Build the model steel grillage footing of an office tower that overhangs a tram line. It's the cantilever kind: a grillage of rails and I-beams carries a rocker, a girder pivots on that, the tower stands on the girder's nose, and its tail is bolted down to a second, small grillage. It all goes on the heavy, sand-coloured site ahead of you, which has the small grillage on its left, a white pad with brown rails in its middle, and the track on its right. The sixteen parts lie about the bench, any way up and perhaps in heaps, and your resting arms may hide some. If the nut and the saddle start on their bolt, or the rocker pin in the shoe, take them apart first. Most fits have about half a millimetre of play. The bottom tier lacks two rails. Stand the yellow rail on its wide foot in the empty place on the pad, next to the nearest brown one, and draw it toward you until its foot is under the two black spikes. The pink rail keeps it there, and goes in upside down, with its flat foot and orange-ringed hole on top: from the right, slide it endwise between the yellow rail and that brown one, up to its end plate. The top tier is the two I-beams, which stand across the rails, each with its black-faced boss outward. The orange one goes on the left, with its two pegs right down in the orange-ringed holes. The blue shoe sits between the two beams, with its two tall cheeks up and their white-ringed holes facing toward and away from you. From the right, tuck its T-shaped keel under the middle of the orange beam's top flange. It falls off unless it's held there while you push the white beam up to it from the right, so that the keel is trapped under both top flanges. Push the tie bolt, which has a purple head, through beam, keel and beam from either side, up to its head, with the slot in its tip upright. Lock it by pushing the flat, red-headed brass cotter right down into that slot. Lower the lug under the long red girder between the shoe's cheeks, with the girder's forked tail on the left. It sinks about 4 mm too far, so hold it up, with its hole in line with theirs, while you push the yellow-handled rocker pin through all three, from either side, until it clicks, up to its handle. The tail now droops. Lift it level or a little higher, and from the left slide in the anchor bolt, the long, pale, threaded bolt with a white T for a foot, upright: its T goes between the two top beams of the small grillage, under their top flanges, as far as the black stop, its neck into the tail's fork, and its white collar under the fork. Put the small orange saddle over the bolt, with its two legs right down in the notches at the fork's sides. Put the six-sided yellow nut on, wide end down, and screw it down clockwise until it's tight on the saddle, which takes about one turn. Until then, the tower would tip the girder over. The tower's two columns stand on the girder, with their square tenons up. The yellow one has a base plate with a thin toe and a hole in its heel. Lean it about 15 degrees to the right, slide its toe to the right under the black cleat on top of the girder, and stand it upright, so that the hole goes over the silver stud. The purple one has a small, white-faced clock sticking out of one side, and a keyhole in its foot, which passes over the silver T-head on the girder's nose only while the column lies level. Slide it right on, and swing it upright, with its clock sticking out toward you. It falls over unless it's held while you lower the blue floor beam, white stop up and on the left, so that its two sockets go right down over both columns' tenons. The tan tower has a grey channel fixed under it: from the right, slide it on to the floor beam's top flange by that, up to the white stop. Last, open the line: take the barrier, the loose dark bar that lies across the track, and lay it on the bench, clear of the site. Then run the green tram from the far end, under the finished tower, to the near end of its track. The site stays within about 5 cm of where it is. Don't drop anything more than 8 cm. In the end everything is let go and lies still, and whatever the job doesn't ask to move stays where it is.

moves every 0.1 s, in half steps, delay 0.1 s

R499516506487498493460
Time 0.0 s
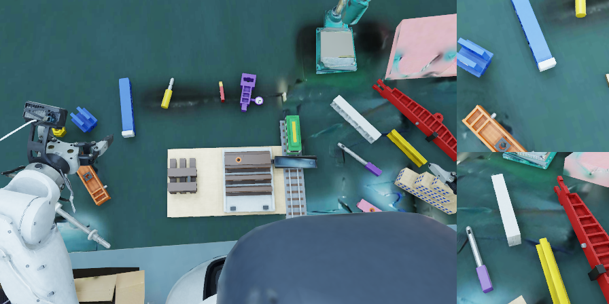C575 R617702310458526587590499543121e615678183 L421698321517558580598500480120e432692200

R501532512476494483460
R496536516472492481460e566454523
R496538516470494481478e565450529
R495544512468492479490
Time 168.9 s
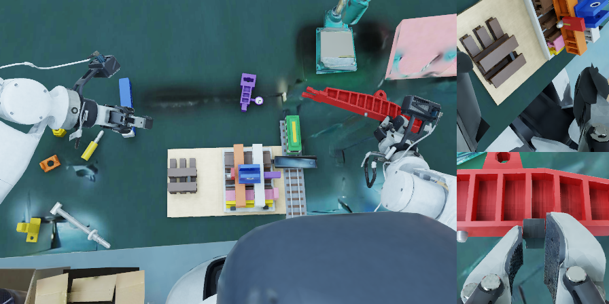C575 R591716331511556582595519475014e638632246 L454701325570571508570435471060e395644243

R445468504510480503490 L545462511489498487500
R433462505510476505490 L557454512488500483500
R459474504506486503490 L533470510495498489500
R461474504506486503490 L533470510495498489500
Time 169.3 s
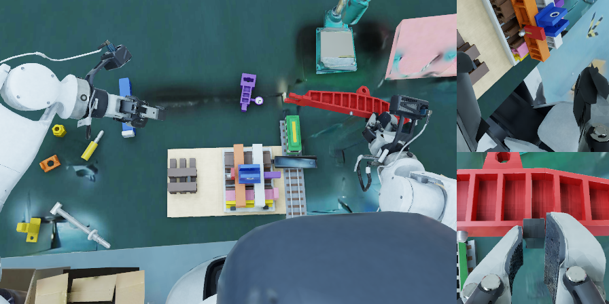C575 R581711332498552585597523489014e638631246 L462695327576565505564427477060e398644247

R445468504508478503490 L547460511490498485500
R433458505510476505490 L559454514488498483500
R459472504508486503490 L533472510493500491500
R459474504508486503490 L531472507493500491500
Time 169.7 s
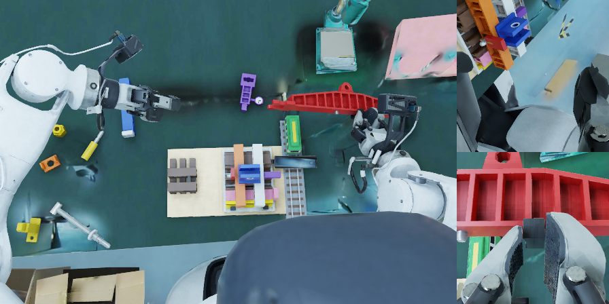C575 R571706332486548586597525502014e638630247 L470688328581558501557420483060e401645250

R445468504508480503490 L545460511489498487500e516490522
R431460505510474505490 L557452512490498483500e519490526
R459472504508486503490e500504502 L533474510493498491500
R461474504508486503490e500506502 L533478510493498491500
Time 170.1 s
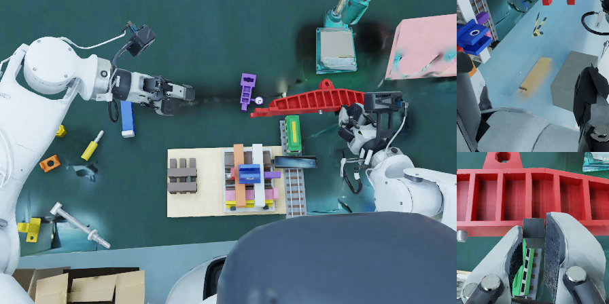C575 R561701332473544585595527516014e637628248 L479681330587550498550414490060e404644254

R443468502508480505490 L547466511490498485500
R435460505510476505490 L559456510488498483500
R459468506508486503490 L535474508493500491500
R463470508508488503490 L534488506497500494500
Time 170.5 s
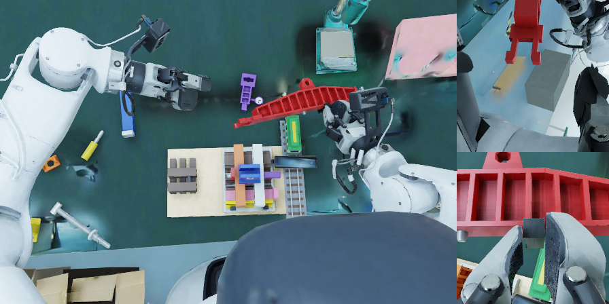C575 R550696332459539582591529531014e636628251 L489674331591541495541409497060e408645258

R445464506510480503490 L546492505497498494500
R433456507512476505490 L560492502495500493500
R461470508508486503490e495504510 L538496500
R461472508508486503490e495506510 L512498501
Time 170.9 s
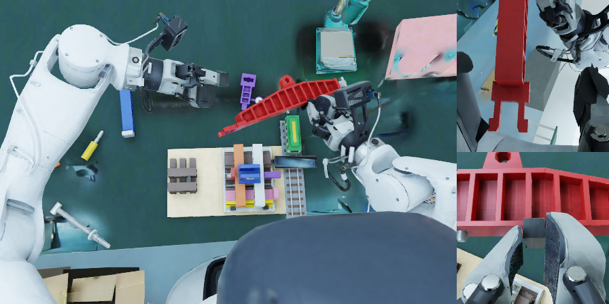C575 R539690331447535577585529545014e634627254 L498673331592538494538407500060e411646260

R447468506510482505490 L500500504e494486501
R439462506510478505490 Le494486501
R461472506508486503490 L496502504
R471474509508490503490 L498500504
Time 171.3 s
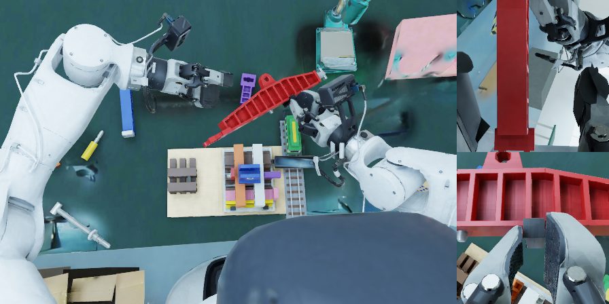C575 R530686331437531572578530555014e632627257 L498673331592538494538407500060e411645261

R467474507506488503490
R469474507506490503490
R475478505508492503490e495506508
R479482504506492503490e495506506
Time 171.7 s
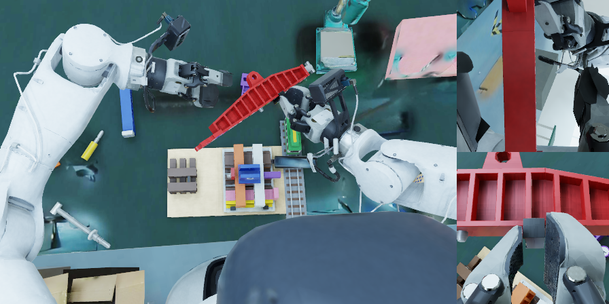C575 R524682331432528568573529562014e630626259 L498673332592538494538407500060e411644261

R485486505504494502490
R487486507
R487486507504496500490 Le494488499
R487486507 Le494488501
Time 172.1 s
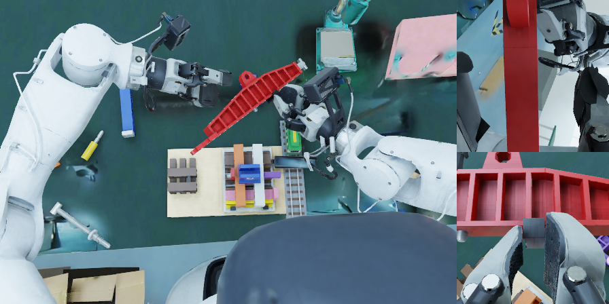C575 R521681331429526565570529565014e629626260 L498673332593537494537407500060e411644261

R487484507504496502490 L496502500
R489486505
R495490506
R497490506
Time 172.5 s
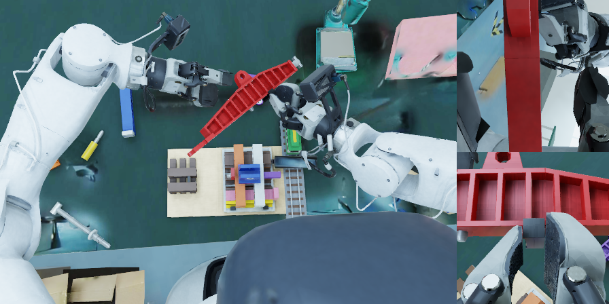C575 R519680331427525563568529567014e629626261 L498673332592538494538407500060e411643261

R499492506
R499492506
R500492504
R500492504
R500492504
R500492504
R500492504
R500492504
R500494504
hold
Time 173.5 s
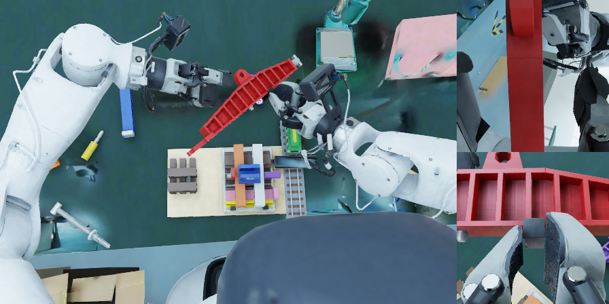C575 R518679332427525563568529567014e629626261 L498673332592538494538407500060e411643261

hold
hold
L510504499500500500495
L520510498500498500494
L529514495
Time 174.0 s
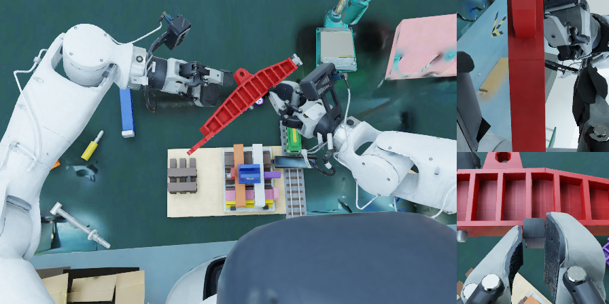C575 R519679332427524564568529567014e629626261 L499673332593538495538407500057e411643261

L529516493
L531514495
L531514495
L527514495
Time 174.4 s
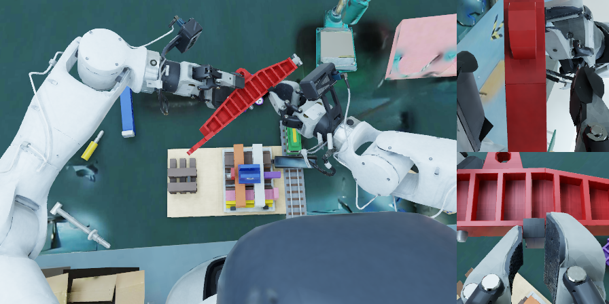C575 R518679332427524564568529567014e629626261 L504675332593538496538407500055e413644262

L523512496
L514508497
L510508497
L510510499
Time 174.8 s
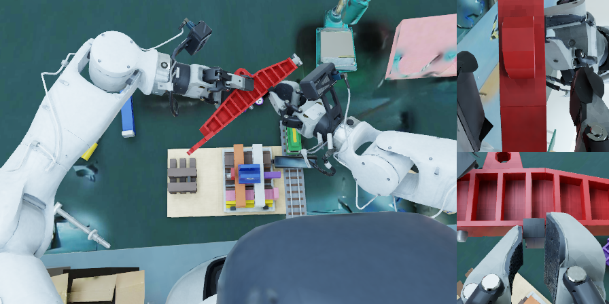C575 R518679332427524564568529567014e629626261 L508677331593538496538407500055e415645263

L514510497
L512508499
L510508499
L508508499
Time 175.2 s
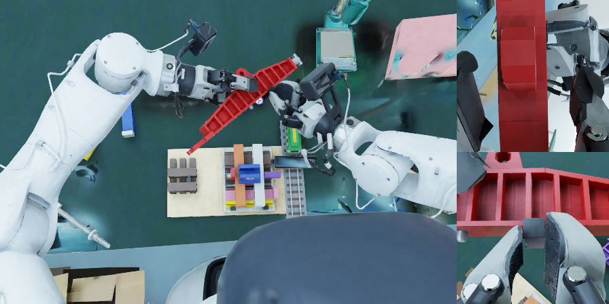C575 R518679332427524564568529567014e629626261 L510677331593538495538407500055e416646263

L506506499
L502504498
L502504498498500500460
L500504500498500500460
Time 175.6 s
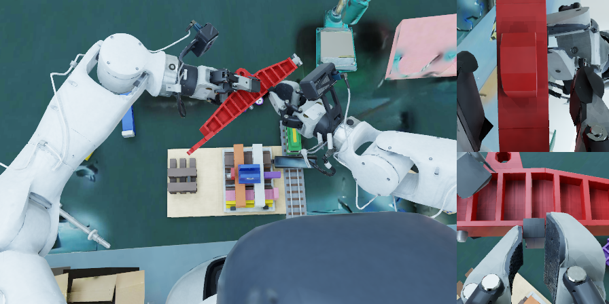C575 R518679332427524564568529567014e628626261 L511678331593538495538407500041e416646263

L500504500498500500460
L502502498500500500473
L502502498500500500473
L500502498500502500473
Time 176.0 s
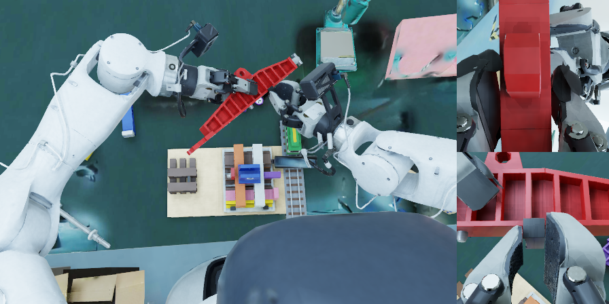C575 R518679332427524564568529567014e628626261 L511678331593538495538407501028e416646263

hold
hold
hold
hold
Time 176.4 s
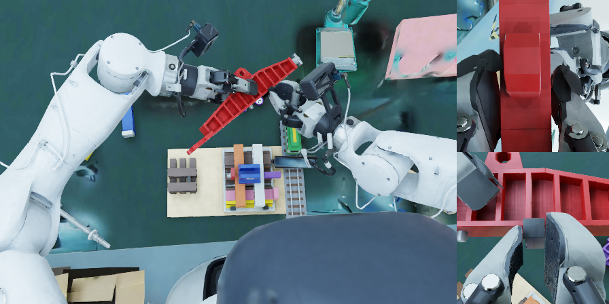C575 R518679332427524564568529567014e628626261 L511678331593537495538407501028e416646264

R500502498500500500514
R500500500500500500515
R500502500500500500512
hold
hold
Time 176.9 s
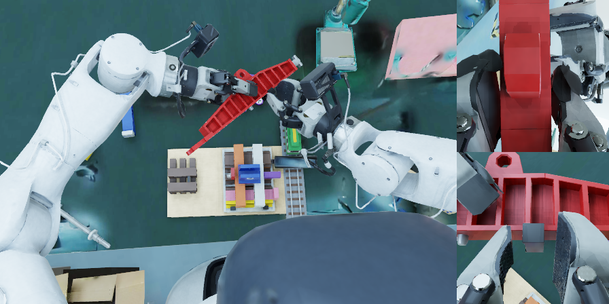C575 R518678332427524564568529567027e629626261 L511679331592538494538408501028e416646264

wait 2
R511498489
R524494478
R527494475
R522494478
